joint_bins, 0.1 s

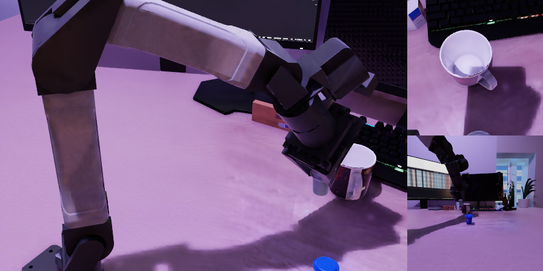R joints -41 91 65 -27 -18 -23, 312 -222 110, 63 -14 -76, -21 -98 0, 34. Camera -336 -441 611, 70 47 -54, 56 -83 0

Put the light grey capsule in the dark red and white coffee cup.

135 143 150 122 131 133 80
